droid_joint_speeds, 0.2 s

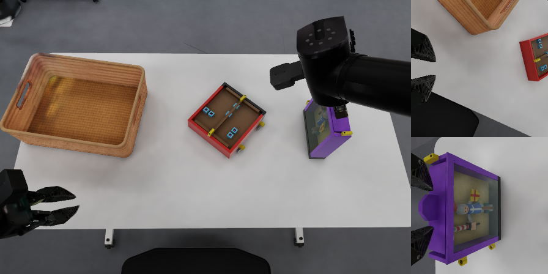R joints -113 -30 136 -87 -16 52 70, 533 -363 198, 0 -50 -87, 100 -1 0, 56. L joints 74 61 57 -144 36 36 -40, 267 296 160, 29 -49 -82, -86 -52 0, 21. Camera 146 -6 872, 39 -1 -92, 2 -100 2

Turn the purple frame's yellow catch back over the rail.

[-0.24, 0.03, -0.01, -0.16, -0.03, 0.07, 0.19, 0.41, 0.00, 0.00, 0.00, 0.00, 0.00, 0.00, 0.00, 0.77]
